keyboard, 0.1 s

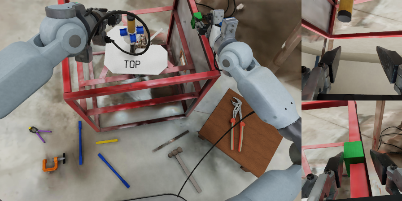R 237 680 603, -19 43 88, 98 2 20, 41. L -99 561 512, 25 58 77, -97 12 22, 52. Camera 1297, 4 94 33, 100 -5 0

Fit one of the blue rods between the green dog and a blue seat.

R> d1 r8 s6
